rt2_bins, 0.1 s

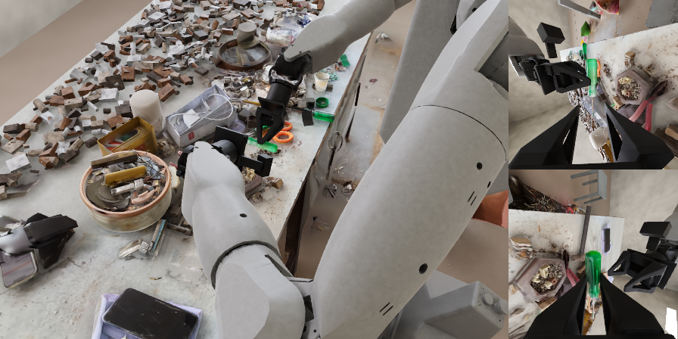R 403 76 166, -7 86 -50, -4 50 86, 20. L 425 137 194, 6 -86 -51, -4 51 -86, 42. Camera 52 754 904, 32 -59 -74, -88 -48 0

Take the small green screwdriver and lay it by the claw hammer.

0 128 128 128 128 128 128 255 129 122 125 127 128 128 134
